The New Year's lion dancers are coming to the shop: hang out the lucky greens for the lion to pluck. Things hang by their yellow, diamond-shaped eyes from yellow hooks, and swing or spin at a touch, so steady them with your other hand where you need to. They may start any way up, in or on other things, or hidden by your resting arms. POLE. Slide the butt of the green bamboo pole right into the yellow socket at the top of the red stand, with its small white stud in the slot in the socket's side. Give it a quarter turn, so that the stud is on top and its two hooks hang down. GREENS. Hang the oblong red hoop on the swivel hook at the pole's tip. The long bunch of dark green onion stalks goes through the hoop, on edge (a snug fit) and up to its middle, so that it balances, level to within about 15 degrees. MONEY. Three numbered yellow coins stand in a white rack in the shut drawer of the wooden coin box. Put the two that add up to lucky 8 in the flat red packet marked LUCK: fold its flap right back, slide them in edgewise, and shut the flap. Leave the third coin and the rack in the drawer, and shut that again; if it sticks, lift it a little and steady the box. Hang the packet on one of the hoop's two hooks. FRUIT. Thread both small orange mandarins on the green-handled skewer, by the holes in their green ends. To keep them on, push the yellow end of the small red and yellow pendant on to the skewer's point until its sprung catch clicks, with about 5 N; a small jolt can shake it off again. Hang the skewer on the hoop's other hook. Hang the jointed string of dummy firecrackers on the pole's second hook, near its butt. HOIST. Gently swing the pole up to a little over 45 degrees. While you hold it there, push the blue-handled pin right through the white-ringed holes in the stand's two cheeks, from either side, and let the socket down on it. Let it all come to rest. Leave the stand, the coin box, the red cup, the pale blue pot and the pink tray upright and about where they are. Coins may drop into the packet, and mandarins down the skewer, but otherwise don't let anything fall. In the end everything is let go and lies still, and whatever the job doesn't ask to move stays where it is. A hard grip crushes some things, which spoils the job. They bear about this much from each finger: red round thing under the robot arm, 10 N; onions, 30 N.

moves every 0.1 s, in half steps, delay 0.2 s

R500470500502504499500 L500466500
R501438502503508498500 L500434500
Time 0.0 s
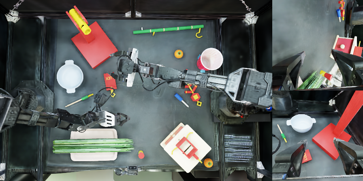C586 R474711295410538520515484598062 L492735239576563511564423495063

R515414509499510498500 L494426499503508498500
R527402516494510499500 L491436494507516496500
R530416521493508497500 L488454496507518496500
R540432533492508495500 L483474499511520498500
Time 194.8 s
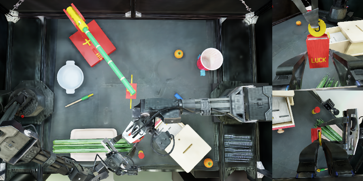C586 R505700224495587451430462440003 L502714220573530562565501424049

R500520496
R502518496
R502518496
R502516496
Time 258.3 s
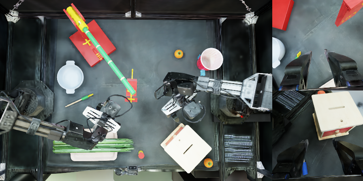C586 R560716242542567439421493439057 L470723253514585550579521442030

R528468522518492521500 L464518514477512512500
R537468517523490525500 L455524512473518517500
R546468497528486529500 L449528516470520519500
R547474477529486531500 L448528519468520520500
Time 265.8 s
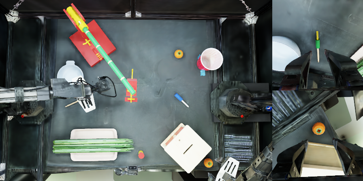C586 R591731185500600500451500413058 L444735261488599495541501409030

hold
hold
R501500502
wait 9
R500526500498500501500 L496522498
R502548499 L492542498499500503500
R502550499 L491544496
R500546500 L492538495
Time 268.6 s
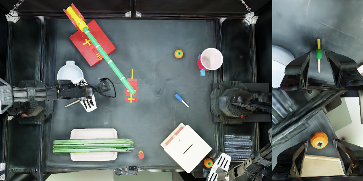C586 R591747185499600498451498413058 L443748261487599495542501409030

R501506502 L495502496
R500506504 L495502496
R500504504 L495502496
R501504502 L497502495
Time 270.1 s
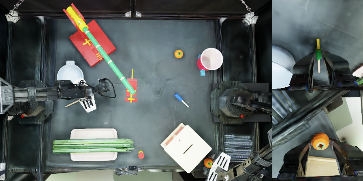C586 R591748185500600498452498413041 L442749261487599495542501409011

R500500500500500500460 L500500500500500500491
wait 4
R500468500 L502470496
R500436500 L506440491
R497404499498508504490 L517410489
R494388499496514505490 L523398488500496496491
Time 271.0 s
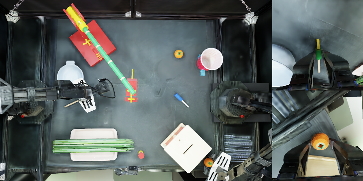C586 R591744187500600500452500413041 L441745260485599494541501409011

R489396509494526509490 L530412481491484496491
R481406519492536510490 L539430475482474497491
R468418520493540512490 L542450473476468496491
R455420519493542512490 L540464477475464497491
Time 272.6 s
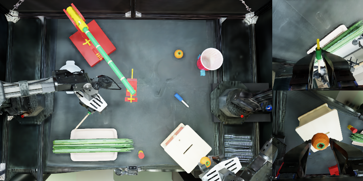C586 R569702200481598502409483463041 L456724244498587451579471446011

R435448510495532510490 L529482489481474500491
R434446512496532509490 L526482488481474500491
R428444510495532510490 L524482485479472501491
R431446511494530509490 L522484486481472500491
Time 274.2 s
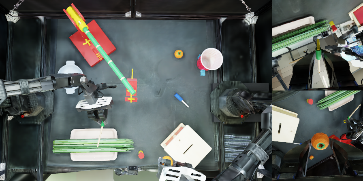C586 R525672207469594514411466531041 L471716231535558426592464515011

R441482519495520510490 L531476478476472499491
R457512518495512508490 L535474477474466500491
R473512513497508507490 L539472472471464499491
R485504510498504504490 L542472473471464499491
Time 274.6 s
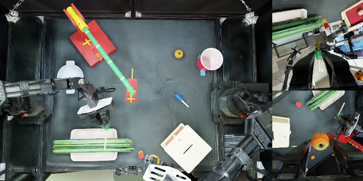C586 R514671209467593516417464542041 L477713226549547426587470538011

R494496509 L546472475470464498491
R495492508 L549474476470464498491
R495492508 L553476475469464501491
R495490508 L555480474469464501491
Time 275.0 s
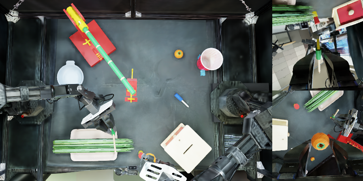C586 R514672210467593516417464542041 L484709222563536431578476558011

R495490508 L554482477471466502491
R498490504 L550484482475470502491
R499490503 L545484488478474500491
R501492502 L541482493482480497491
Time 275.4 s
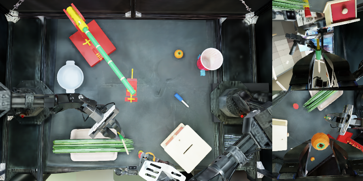C586 R513672210467593516417464543041 L492708217575527439565489575011

R501494502 L537480495486484497491
R498492501 L533480496488486496491
R498496501 L527480494490490495491
L525480494491490496491
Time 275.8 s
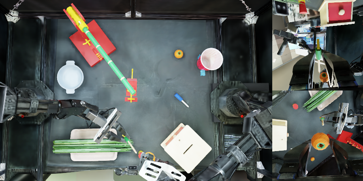C586 R513672211467593516418463543041 L497707216581523446557495582011

L526480495491490496491
L525480494492492495491
L521480496492494495491
L516482499495496496491
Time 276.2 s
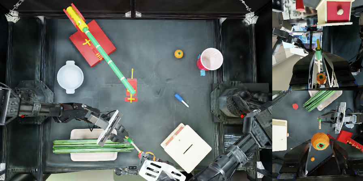C586 R513672211467593516418463543041 L500707215583521449552499585011

L512482500497498495491
L509482499
L509480499498500494491
L509482499498500494491
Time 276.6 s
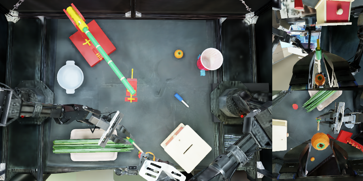C586 R513671211467593516418463544041 L501707215584521450551500586011

L507486500
L503490501
L503494501
L502496499
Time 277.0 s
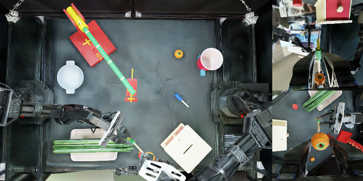C586 R513671211466593516418463544041 L502705215585519450551500586011

hold
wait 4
R498510501501500502490
R497516502
R497522502504500502490
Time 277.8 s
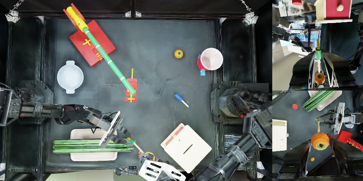C586 R512671211466593516418462544041 L502705215585518450551499586011

R499522503
R501520502
R501522502
R499522503
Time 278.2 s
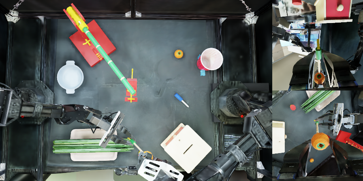C586 R511674211464592517419461543041 L502705215585518450551499586011

R499522503
R502516503
R503510505
R505508504
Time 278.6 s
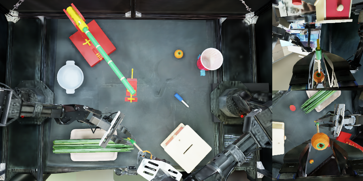C586 R511676211464592517419460543041 L502705215585518450551499586011

R505506504
R502506503
hold
hold
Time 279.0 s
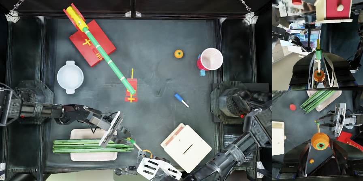C586 R511677211465592517419461543041 L502705215585518450551499586011

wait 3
R498506501
R497512502
R496516500498500501490
R497516502
R494520502
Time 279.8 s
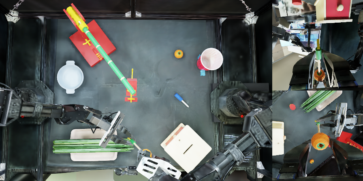C586 R510679212465592517419461543041 L502705215585518450551499586011

R490524504
R489528505
R492528505
R493524504
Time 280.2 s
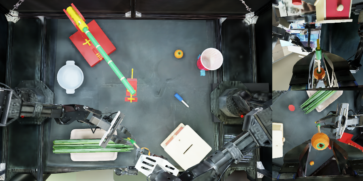C586 R509682213464592517419460543041 L502705215585518450551499586011

R494516502
R496514500
R494518502
R494520502
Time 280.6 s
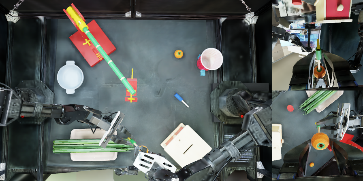C586 R508685213464592516419460543041 L502705215585518450551499586011

R492522503
R495518503
R496514500
R497512502
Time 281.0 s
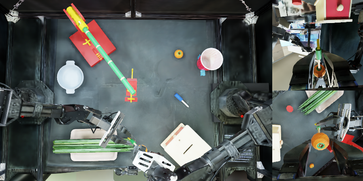C586 R507687213463592516419460543041 L502705215585518450551499586011

R498510501
R498510501
R498510501
R498510501
R500508500
hold
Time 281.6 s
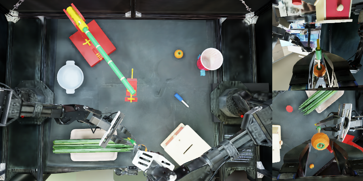C586 R507688214464592516419460543041 L502705215585518450551499586011

hold
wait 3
R500500500500500500516
R500500500500500500516
R500500500500500500513
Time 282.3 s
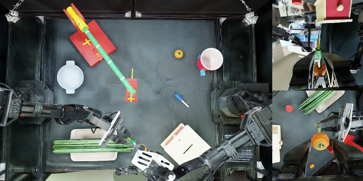C586 R507688214464592516419461543048 L502705215585518450551499586011

hold
hold
hold
hold
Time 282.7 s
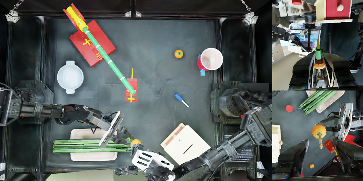C586 R507688214464592516419461543055 L502705215585518450551499586011

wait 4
R508474495
R519446488
R536436501498506501500
R554438513497512499500
R545448519496512500500
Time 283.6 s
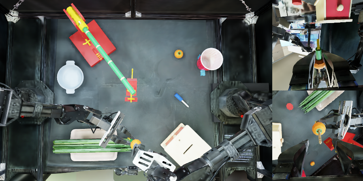C586 R510684214467593518419462545055 L502705215585518450551499586011

R546470535496516498500
R550492549496522493500
R555500560496526493500
R552506566496528493500
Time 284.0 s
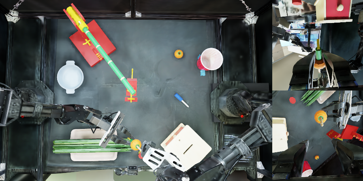C586 R518679219471594520424465554055 L502705215585518450551499586011

R552510566496528493500
R548510564495528492500
R547514565495528492500
R545518566493528493500
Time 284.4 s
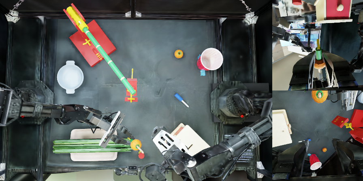C586 R527681231479595522433469568055 L502705215585518450551499586011

R543518563494526494500
R540520562494526494500
R538524563494528494500
R536524560494526494500
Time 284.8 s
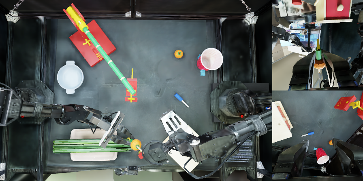C586 R535685242487597522445475579055 L502705215585518450551499586011

R534526561494528494500
R534530564494528494500
R530532562494526494500
R528532563492528495500
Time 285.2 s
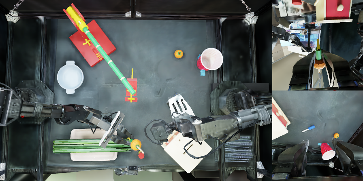C586 R541689254495598520459479589055 L502705215585518450551499586011

R528534563491528494500
R525534562492528495500
R525538562494526494500
R523540561492526495500
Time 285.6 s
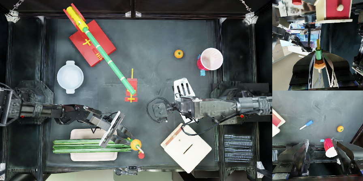C586 R546695266501599517475484596055 L502705215585518450551499586011

R522542560492526495500
R518544562492526495500
R517548563491526494500
R517548563491524494500
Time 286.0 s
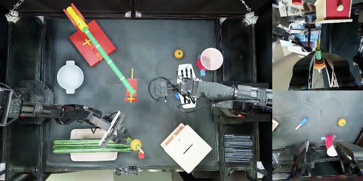C586 R550701277506599512492488599055 L502705215585518450551499586011

R517550563491524494500
R514552562491526494500
R513552561491526494500
R511554562492526495500
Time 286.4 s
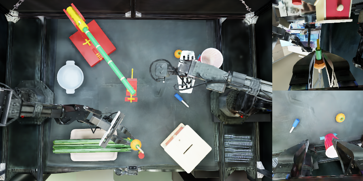C586 R552709288510599507509492599055 L502705215585518450551499586011

R511554562491524496500
R512556563491526496500
R505536542494516499500
R498534542494514499500
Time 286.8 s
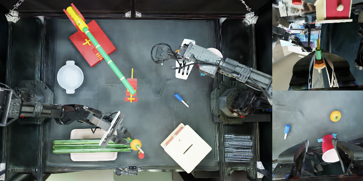C586 R555719300514599500526497596055 L502705215585518450551499586011

R495538544494516499500
R495540551494520502500
R495532548497518502500
R494526539497514502500
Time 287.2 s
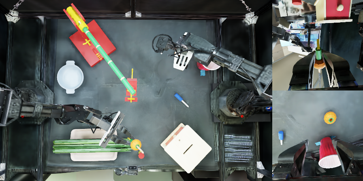C586 R556726307515599495537499593055 L502705215585518450551499586011

R491520530498510501500
R492518524498508501500
R491512520498508501500
R493510519498506501500
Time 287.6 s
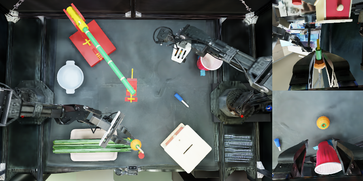C586 R556730312515599492544501590055 L502705215585518450551499586011

R492508517499506503500
R492508517
R492508517499504503500
R493506514498504501500
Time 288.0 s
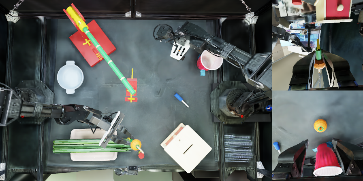C586 R556733315515598491547501588055 L502705215585518450551499586011

R493504512
R493498507
R493496504
R493496504
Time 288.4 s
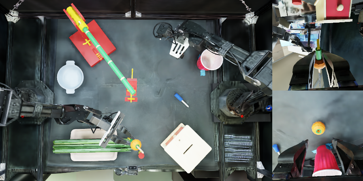C586 R556734316515598490548502587055 L502705215585518450551499586011

R494498502
R494498502
R495496503
R497498502
hold
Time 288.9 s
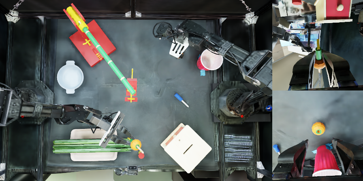C586 R555733317515598490549502587055 L502705215585518450551499586011

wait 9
R499524498
R501542497502500499500
R503544493
R508542490
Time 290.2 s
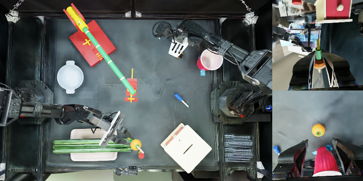C586 R554736318513599491549502587055 L502705215585518450551499586011

R510540489
R510536489501500497500
R510532489
R509526487
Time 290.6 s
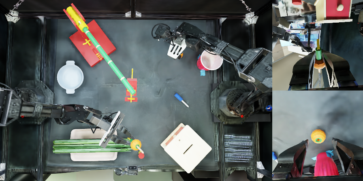C586 R555742318513599491549501587055 L502705215585518450551499586011

R509518487
R509516487
R507520488
R509522487
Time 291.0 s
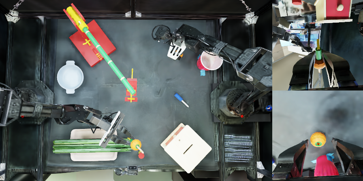C586 R555745317513599492549500587055 L502705215585518450551499586011

R509520487
R509514487
R507510488
R507508488
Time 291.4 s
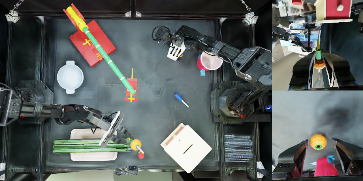C586 R555747317513599492549500587055 L502705215585518450551499586011

R507506488
R507506488
R507506488
R505504492
R501502494
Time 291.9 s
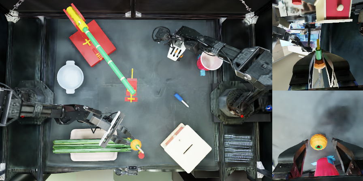C586 R556747316514599492549500587055 L502705215585518450551499586011

R501502497
hold
hold
hold
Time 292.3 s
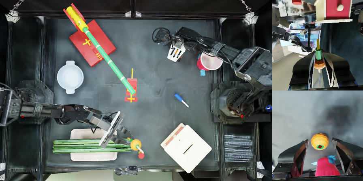C586 R556748316515599491549500587055 L502705215585518450551499586011

hold
R500500500500500500460
R500500500500500500460
R500500500500500500460
R500500500500500500460
R500500500500500500460
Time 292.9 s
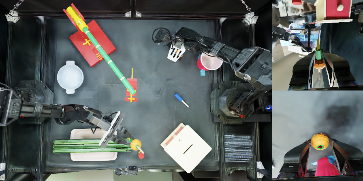C586 R556748316515599491549500587041 L502705215585518450551499586011

R500500500500500500460
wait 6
R496468498
R493436497
R478408474500512504490
R464398454502524511490
